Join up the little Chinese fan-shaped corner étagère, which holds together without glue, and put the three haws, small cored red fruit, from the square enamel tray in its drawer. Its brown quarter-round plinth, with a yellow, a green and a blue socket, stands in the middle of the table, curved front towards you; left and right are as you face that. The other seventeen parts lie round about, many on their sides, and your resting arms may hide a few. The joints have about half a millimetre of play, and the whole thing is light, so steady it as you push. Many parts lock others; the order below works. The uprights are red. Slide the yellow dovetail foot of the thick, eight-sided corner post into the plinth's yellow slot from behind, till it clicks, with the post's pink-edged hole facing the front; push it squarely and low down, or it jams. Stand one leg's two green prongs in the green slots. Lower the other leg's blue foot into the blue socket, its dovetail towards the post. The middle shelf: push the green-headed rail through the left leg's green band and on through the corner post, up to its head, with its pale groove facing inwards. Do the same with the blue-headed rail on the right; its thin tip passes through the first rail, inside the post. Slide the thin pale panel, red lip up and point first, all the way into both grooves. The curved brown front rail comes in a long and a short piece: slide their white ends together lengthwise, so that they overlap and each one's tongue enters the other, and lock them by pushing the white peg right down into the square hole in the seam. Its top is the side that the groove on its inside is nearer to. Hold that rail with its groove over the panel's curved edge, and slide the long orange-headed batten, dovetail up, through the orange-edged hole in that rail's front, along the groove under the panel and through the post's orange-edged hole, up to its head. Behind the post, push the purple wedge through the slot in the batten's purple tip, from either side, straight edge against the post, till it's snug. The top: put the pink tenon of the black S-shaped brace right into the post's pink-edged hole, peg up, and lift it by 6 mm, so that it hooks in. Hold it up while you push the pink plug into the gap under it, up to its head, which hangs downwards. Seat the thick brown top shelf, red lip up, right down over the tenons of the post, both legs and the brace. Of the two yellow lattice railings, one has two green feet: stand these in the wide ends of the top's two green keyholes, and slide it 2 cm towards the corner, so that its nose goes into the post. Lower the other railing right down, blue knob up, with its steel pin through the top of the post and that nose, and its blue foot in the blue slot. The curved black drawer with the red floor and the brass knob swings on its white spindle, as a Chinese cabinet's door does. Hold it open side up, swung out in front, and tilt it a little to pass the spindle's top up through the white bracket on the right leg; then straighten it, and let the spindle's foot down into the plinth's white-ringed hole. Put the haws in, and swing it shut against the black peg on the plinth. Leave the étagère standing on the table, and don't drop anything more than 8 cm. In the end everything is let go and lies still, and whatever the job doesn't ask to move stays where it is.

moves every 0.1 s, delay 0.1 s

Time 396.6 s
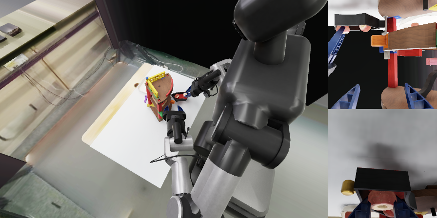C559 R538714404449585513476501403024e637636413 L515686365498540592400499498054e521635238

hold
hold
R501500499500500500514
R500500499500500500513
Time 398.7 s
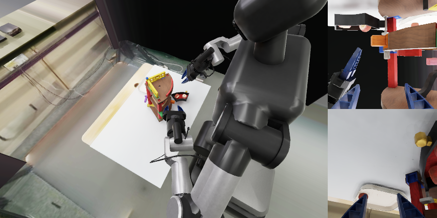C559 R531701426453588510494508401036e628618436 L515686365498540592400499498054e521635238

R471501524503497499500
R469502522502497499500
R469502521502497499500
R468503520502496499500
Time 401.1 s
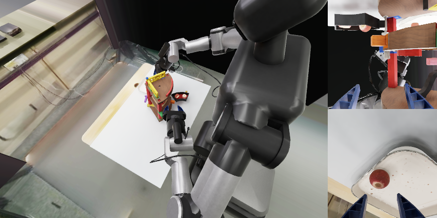C559 R483715443459591510520519404036e576626429 L515686365498540592400499498054e521635238

hold
hold
R497508502501499500500
R495514502
R495515500
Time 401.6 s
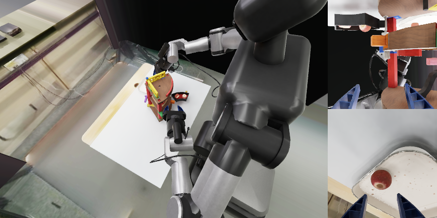C559 R482716444459591510521520404036e575627428 L515686365498540592400499498054e521635238

R496510501
R496508501
R497507501
R497507501
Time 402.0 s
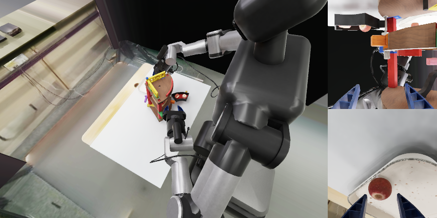C559 R481721444459591510521520404036e571628425 L515686365498540592400499498054e521635238

R498505501
R498505501
R497505501
R497506501
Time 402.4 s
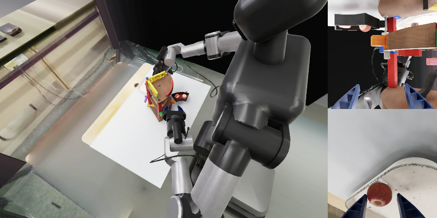C559 R480723444459591510521520404036e569628423 L515686365498540592400499498054e521635238

R497503501499501500494
R499500500499501500494
R499499500500501500488
R500500500500500500488
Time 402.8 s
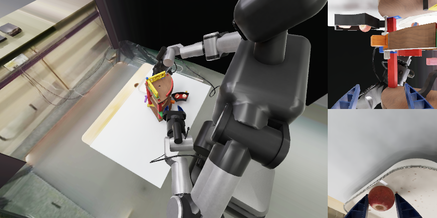C559 R479724444459591510520520404029e567629421 L515686365498540592400499498054e521635238

R501500501500500500488
R501500501500500500488
R500500501500500500489
R501500501500500500494
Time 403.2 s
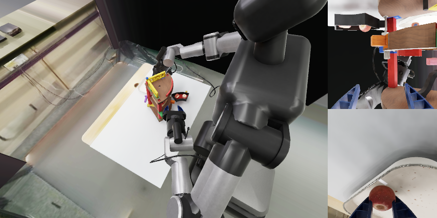C559 R479724444459591510521520404021e567629421 L515686365498540592400499498054e521635238

R501500501500500500494
R500500501500500500494
R501500501500501500504
hold
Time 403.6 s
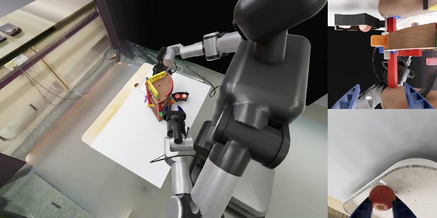C559 R479724444459591510521520404021e567629421 L515686365498540592400499498054e521635238

hold
R501500502
R501500502
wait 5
R500488501
R500475500
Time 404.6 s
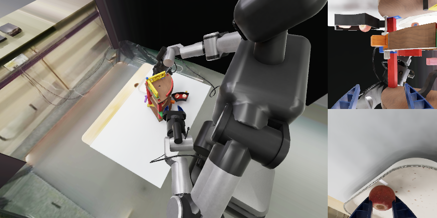C559 R479723444460591510520520404021e568628422 L515686365498540592400499498054e521635238

R503470497500494501500
R508472493500490501500
R522471489500489500500
R531468481500488500500
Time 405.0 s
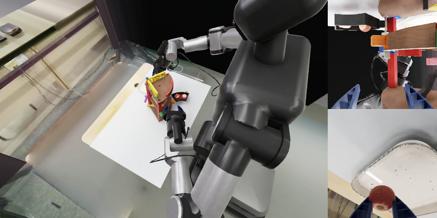C559 R482712443459591507528520406021e576625430 L515686365498540592400499498054e521635238

R533474481500489500500
R529480481500491501500
R527484483500493500500
R528485483500494500500
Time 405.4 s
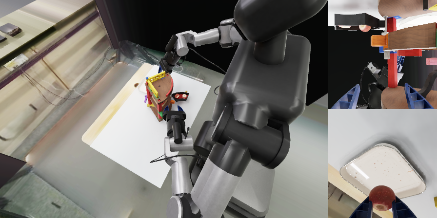C559 R494702436458591501541520411021e590620438 L515686365498540592400499498054e521635238

R529485482500494500500
R529487482500494500500
R528489481500493500500
R529490480500493500500
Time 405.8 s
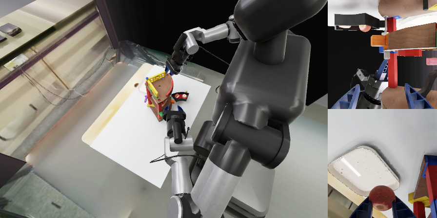C559 R506696429458591498549520415021e601616442 L515686365498540592400499498054e521635238

R529490480499494500500
R529492480499494500500
R529493479500493501500
R529495479500493500500
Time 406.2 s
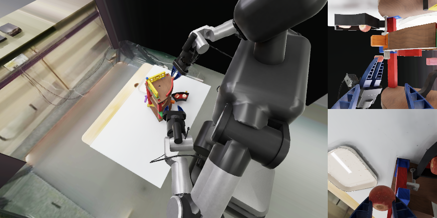C559 R518693421459591494556520420021e610610444 L515686365498540592400499498054e521635238

R529499477499493500500
R528502476499492500500
R528504476500491500500
R522513477500490500500
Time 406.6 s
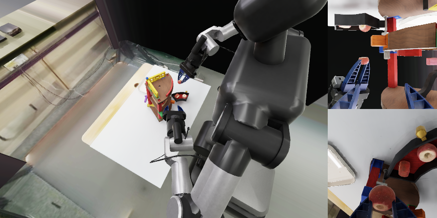C559 R529692413459591489565520426021e618606444 L515686365498540592400499498054e521635238

R517522475499489500500
R514524476499491499500
R505525483499493499500
R497524489499494500500e490515497
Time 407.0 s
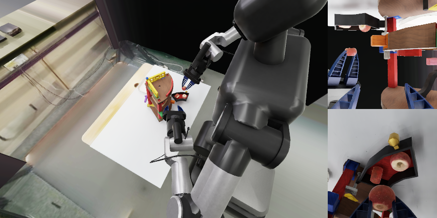C559 R535700405462591484574520436021e620609443 L515686365498540592400499498054e521635238

R495518493499496500500e490510498
R495513495
R494512496
R494511496
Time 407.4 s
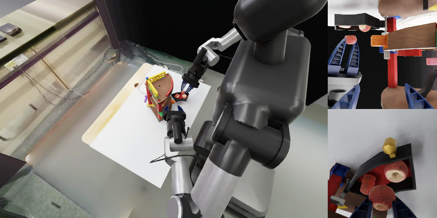C559 R534707403463591482578520440021e617614442 L515686365498540592400499498054e521635238

R496509496
R496507496
R497504497
R497504498
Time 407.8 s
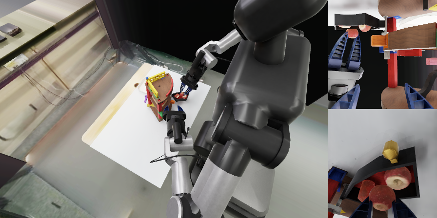C559 R532711402463591482578519440021e615617440 L515686365498540592400499498054e521635238

R497505498
R497507497
R496506496
R497503497
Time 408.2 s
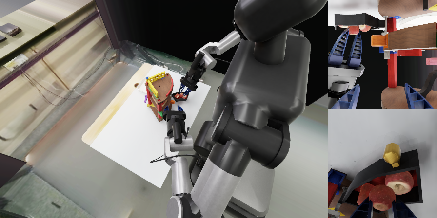C559 R532713402463591482578519440021e614618440 L515686365498540592400499498054e521635238

R499501498
hold
hold
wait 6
R500500500500500500516
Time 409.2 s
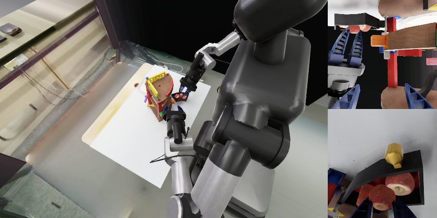C559 R531714401463591481578520440021e614619439 L515686365498540592400499498054e521635238

R500500500500500500516
R500500500500500500510
hold
hold
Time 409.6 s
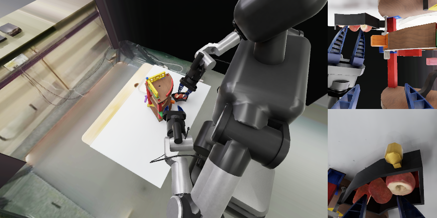C559 R531714401463591481578520440035e614619439 L515686365498540592400499498054e521635238

hold
R505486502
R510472505
R507477509503497502465
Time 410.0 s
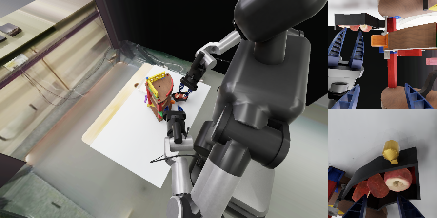C559 R533710401463591481578519440035e615617440 L515686365498540592400499498054e521635238

R503490510506493504465
R500497511508488506479
R499500513509486506500
R498502515510486506500
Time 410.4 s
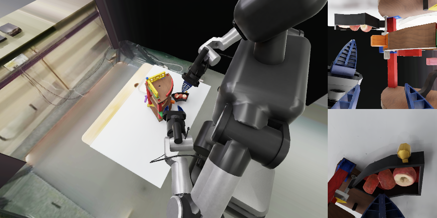C559 R533706405459590484583530453000e618611442 L515686365498540592400499498054e521635238

R496503515510485507500
R496503514510485507500
R497503514510486506500
R496502512510486506500
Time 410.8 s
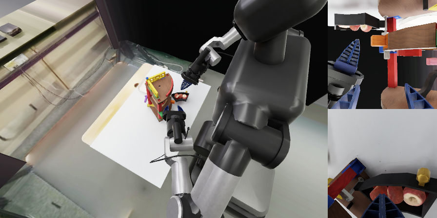C559 R532707410453587487587544478000e618609443 L515686365498540592400499498054e521635238

R495502512510486507500
R495502512510485507500
R497503512510485507500
R496502511510486507500
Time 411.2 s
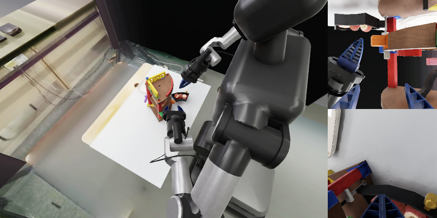C559 R530708414446583488584554504000e618608444 L515686365498540592400499498054e521635238

R497502509510486506500
R496502508510486506500
R495502508511485507500
R496502507511485507500
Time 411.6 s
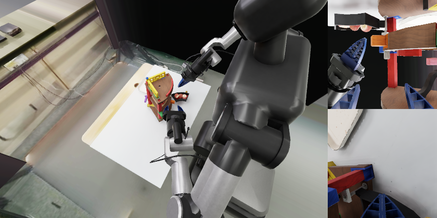C559 R528709417441580488574560530000e617607444 L515686365498540592400499498054e521635238

R496502506510486507500
R496502504509486507500
R497502504509485506500
R497502504510485506500
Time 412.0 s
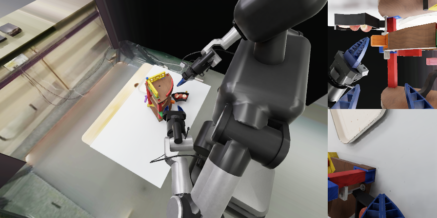C559 R526710419436575485558561554000e617608444 L515686365498540592400499498054e521635238

R497502504510485507500
R498503502510486507500
R499504502510486507500
R499502501509486507500
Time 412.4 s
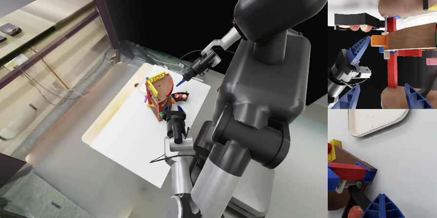C559 R525711420432571481537556574000e616609444 L515686365498540592400499498054e521635238

R499502502510486507500
R499503501510485507500
R500504500509485507500
R501504500510486506500
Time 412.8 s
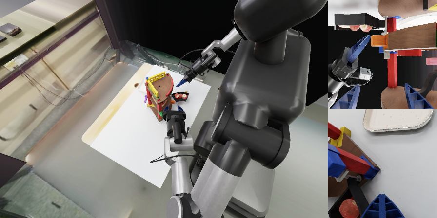C559 R525712420429566475513547587000e617611443 L515686365498540592400499498054e521635238

R501504499510486506500
R500504498509485507500
R501505500509486507500
R502505500510486507500
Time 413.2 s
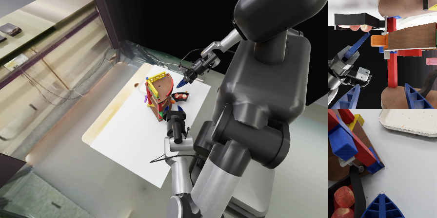C559 R526714419429563469489534593000e616614442 L515686365498540592400499498054e521635238

R503505499510486507500
R503505498509486507500e503512493
R503506498509486507500
R503506498508488507500
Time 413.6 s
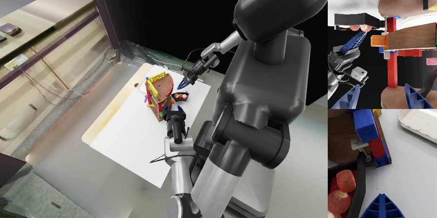C559 R528716418431561462465518592000e617618440 L515686365498540592400499498054e521635238

R503506498507490505500
R502505498506491504500
R501503498505493504500
R499503497504494504500
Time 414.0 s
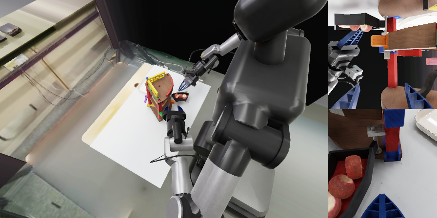C559 R529719416433560457450506587000e617621438 L515686365498540592400499498054e521635238

R500504495504494503500
R500502498502497501500
hold
hold
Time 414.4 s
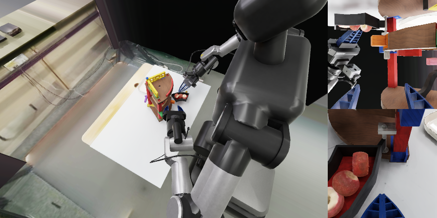C559 R530720415433560455445501583000e616622437 L515686365498540592400499498054e521635238

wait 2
R499499494
R500500487
R502500484500502501500
R504500486500504500500
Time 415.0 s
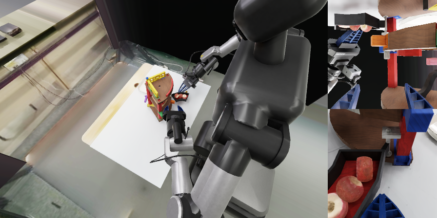C559 R529720412433560456445500584000e617622437 L515686365498540592400499498054e521635238

R503499483500507500500
R502499480500508500500
R505496474499509500500
R507493471499509501500
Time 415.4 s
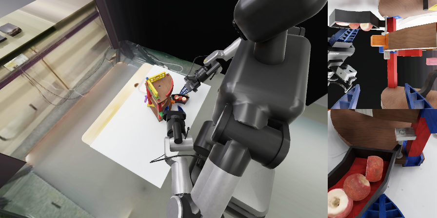C559 R531720406429561464454499589000e623624434 L515686365498540592400499498054e521635238

R502494472498509501500
R495497476499509500500
R489498478500509500500
R487498478499509501500
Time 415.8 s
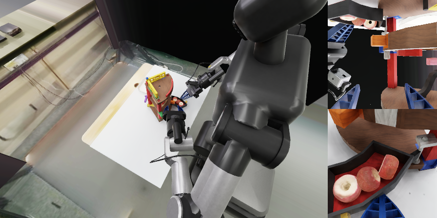C559 R531719397425561474466500594000e630627428 L515686365498540592400499498054e521635238

R485498479499509501500
R484498482499509501500
R482497484499509501500
R481498486500509500500
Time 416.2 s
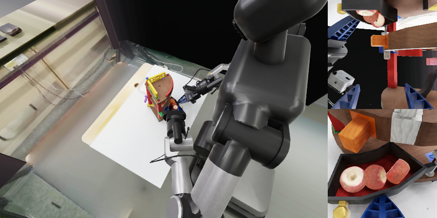C559 R525719389422560483479500598000e630635420 L515686365498540592400499498054e521635238

R480497489500508501500
R482497491499507501500
R486498495500506500500
R489500498500505500500
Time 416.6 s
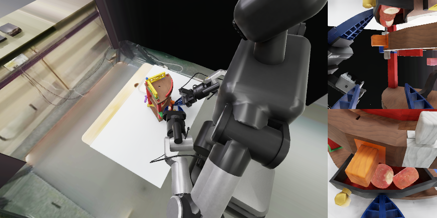C559 R518719385420560492490500599000e628641413 L515686365498540592400499498054e521635238

R489499498500504501500
R493499500
R494499500500503500500e494503499
R493500501500503500500e493503499
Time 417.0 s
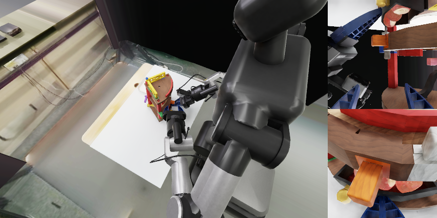C559 R515719385420560496495500600000e626644410 L515686365498540592400499498054e521635238

R492499498500502500500
R493500499500503500500
R495500499
R497500500
